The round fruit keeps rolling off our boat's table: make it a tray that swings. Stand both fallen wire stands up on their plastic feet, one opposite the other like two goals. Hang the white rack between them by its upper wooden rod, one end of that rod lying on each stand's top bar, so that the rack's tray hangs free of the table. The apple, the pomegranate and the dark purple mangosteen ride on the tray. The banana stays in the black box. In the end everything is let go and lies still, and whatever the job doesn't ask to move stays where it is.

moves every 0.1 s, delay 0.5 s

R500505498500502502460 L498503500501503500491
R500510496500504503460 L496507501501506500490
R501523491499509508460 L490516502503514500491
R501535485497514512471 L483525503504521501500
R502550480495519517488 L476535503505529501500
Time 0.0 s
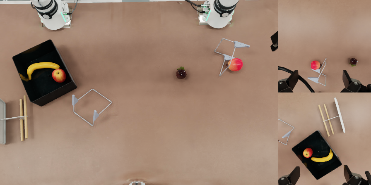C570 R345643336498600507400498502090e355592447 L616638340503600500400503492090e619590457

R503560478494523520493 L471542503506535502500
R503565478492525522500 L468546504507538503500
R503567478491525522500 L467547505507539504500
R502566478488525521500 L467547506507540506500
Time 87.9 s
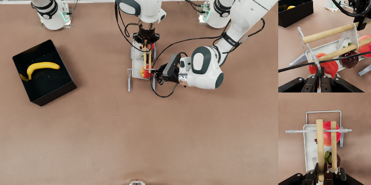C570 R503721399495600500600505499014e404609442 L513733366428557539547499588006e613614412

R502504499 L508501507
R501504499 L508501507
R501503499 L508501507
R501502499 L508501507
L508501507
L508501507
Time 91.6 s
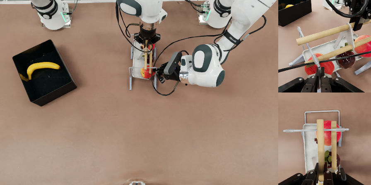C570 R504721398495600500600505499014e404610442 L515733369429558539548499588006e614612414

R498499500 L498499500
R498499500 L498499499
R498500500 L498500498
R498501500 L498500498
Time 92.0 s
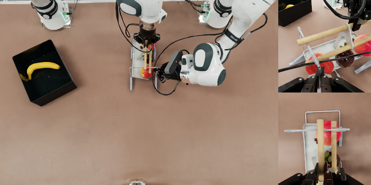C570 R504721398495600500600505499014e404610442 L515732368429559539548500588006e614611415

R498501500 L498500498
R498501500 L498500498
L498500498
L499500498
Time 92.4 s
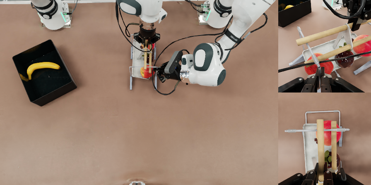C570 R504720398495600500600505499014e404609442 L515732369429558539548499588006e614611415

L499500498
hold
hold
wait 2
R501501500 L499503500
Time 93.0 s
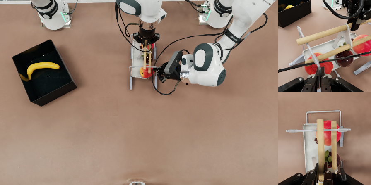C570 R503720398494600500600506499014e404609442 L515731368429558539548499588006e614611415

R501502500 L498505500
R502503500 L498506500
R502504500 L497507500
R502505500 L497507500
R503506499 L498507500
R503506499 L498506500
R503507499 L498505499
R504507499 L498504499
R504507498 L498504499
R504506498 L499503499
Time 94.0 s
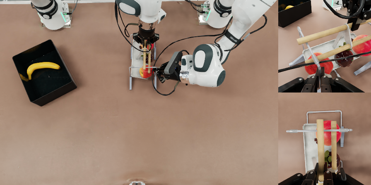C570 R503721398494600500600506500014e404609442 L515732369429558540548499588006e614612414

R504506498 L499503498
R504505498 L499502499
R504505498 L499502500
R504504499 L499502500
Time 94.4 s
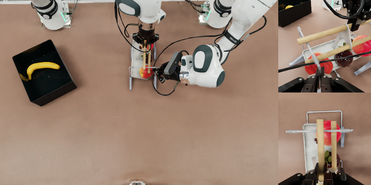C570 R503722399494600500600506500014e404609442 L515733369428557540548498588006e614612413

R504504499
R504504499
R504504499
R504503499
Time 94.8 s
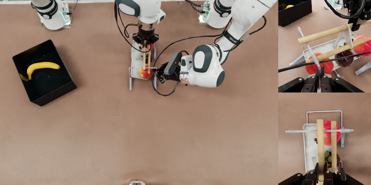C570 R503722399494600500600506500014e404609442 L515733368428558539547499588006e614612413

R503501499
R503501499
R503501499
R503501499
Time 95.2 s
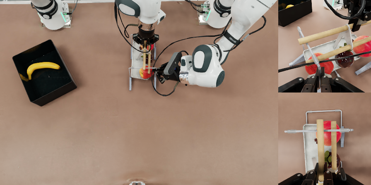C570 R503723398495600500600505499014e404609442 L514733368428558539547499588006e614612413

hold
hold
hold
hold
hold
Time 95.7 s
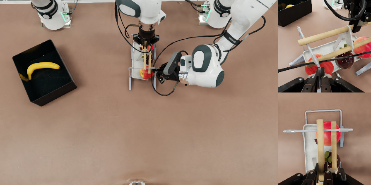C570 R503723398495600500600505499014e404610442 L514733368429558539548499588006e614612413

hold
hold
hold
R499501501
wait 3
R499501501500500500514 L501501501500500500521
R499501501500500500513 L501501501500500500521
R499501501500500500513 L501501501500500500521
L501500501500500500511
R499497499 L500498500
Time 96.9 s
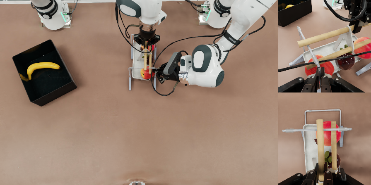C570 R504723398495600500600505499014e405610442 L514733368429558539548499588006e614612413

R500494498 L499496500
R500494498 L499496500
R499495499 L499496500
R498496500 L500496500
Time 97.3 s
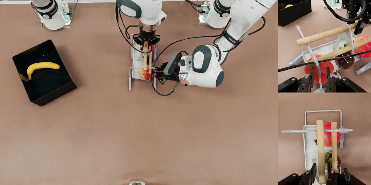C570 R504724399494600500600506499027e405610442 L514734368429558539548499588026e614613413

R497497501 L500496500
R497497501 L500496500
R497497501 L500497500
R497498501 L500497501
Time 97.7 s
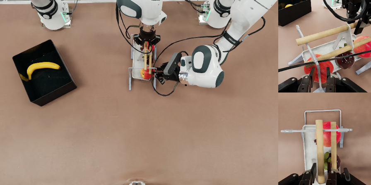C570 R504724398495600500600505499027e405611441 L514735369429558539548499588026e614613413

R497493501 L504494499
R497487501 L509491496
R497474501 L518484492
R497463502 L527478487
R498451502 L536470483
R500443503 L541465481
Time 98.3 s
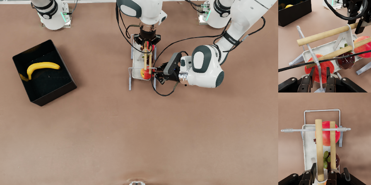C570 R505723398495600500600505499027e405610442 L514734368429558539548500588026e614613413

R501437503 L539459482
R502436502 L535455485
R502444502 L525457491
R503452502 L517461495
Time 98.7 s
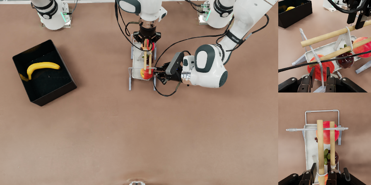C570 R504716398496600499600504499027e403608443 L517730366428558539548501588026e615611415

R503468502503499501500 L510473499
R503480502503499502500 L506483501
R503492502503499502500 L505493502
R504498502503499501500 L504498501
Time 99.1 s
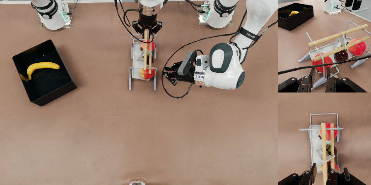C570 R504697398496600498600504499027e398604445 L527717360428557539548502588026e618606420

R504502502503499501500 L504501501
R504503502503499501500 L504502501
R504503502503499501500 L504502501
R504503502503499501500 L504502501
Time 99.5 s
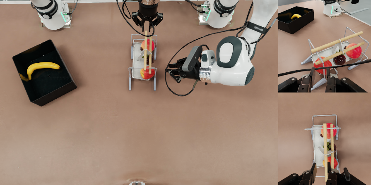C570 R504686398496600498600504498027e397603446 L529708359428558538548502588026e618602426

R505502502 L505502501
R506503501 L504502500
R506503501 L504501500
R504502501 L502501500
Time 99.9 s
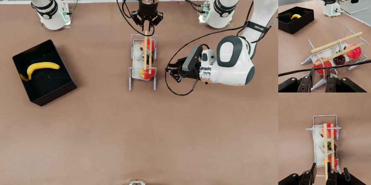C570 R504685398495600498600505498027e397603446 L529707359428558539548502588026e618602426

R502501501
hold
R499498501
R499498501
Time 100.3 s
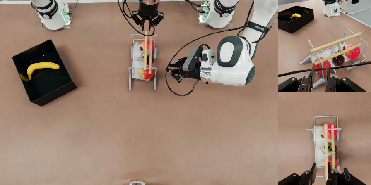C570 R504685398494600499600506499027e398604445 L530708360429558539548500588026e618602426

R498499501
R498499500
R498499500
R498499500
